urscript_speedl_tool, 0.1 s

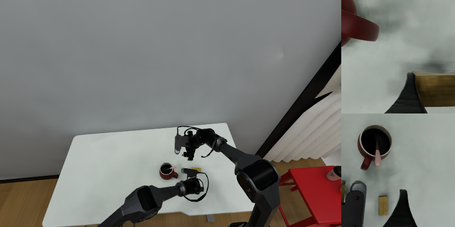R 47 787 432, -36 90 24, 5 -23 97, 61. L 72 995 301, -2 96 27, 99 7 -14, 58. Camera 1039, -2 76 65, 100 3 0

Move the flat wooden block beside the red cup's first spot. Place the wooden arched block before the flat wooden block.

speedl(in_tool([-0.006, -0.002, 0.000, 0.00, 0.00, 0.00]), a=5) # right
rq_move(98) # right
speedl(in_tool([0.013, 0.068, 0.064, -0.09, 0.11, -0.07]), a=5) # left
rq_move(138) # left
